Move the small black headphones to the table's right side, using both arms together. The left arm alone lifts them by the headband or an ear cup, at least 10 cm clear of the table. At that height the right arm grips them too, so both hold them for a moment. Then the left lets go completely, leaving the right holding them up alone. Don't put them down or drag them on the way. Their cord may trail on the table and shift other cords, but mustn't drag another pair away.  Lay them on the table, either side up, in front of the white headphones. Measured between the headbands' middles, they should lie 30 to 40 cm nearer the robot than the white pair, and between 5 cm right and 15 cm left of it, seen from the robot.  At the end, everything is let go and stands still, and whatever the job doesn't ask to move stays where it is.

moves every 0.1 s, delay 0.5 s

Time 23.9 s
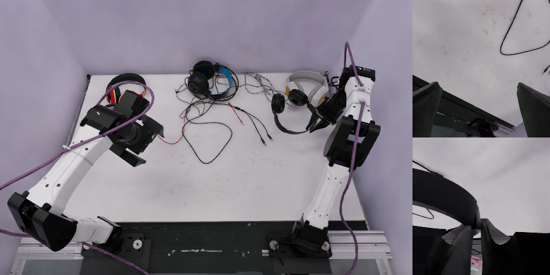C558 R593710388473596501569520431007 L453683355502592539558467575092

R502530500498498503493
R501527499498498503493
R500522499497499503493
R499521498497500503493
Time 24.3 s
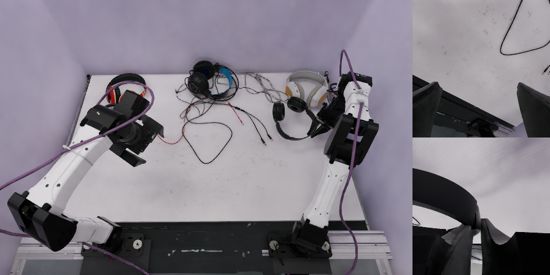C558 R597721389473596497575519437007 L453683355502592539558467575092

R498519497497500503493
R497518497497501503493
R497518496497501504493
R497518496497501504493
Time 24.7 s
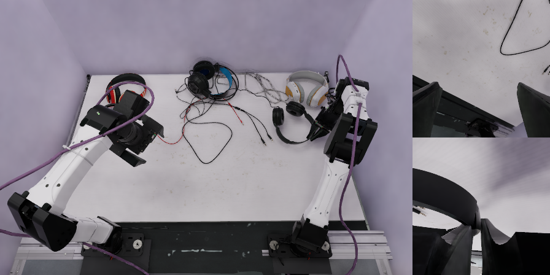C558 R598727390473596497577520439007 L453683355502592539558467575092

R496519495496501504493
R496517495496501504493
R496514495496502504493
R496511495496502504493
